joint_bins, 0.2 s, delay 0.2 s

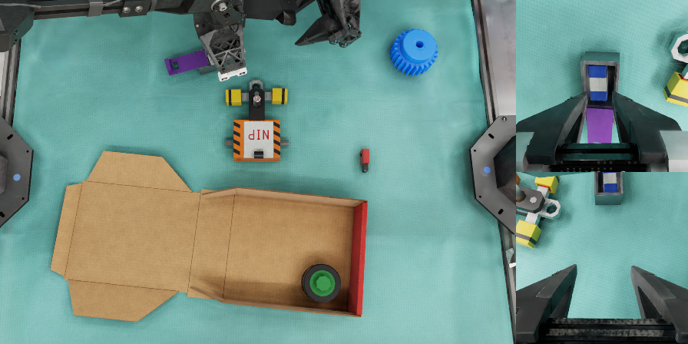R joints -50 24 19 64 46 -112, 260 -75 61, -20 68 -71, 96 27 -1, 51. L joints 26 29 0 7 60 5, 225 60 42, 10 3 -99, -94 -31 -10, 23. Camera -160 13 786, 22 -2 -98, -1 -100 2

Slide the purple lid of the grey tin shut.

133 132 123 139 129 124 199 136 104 162 117 104 142 91
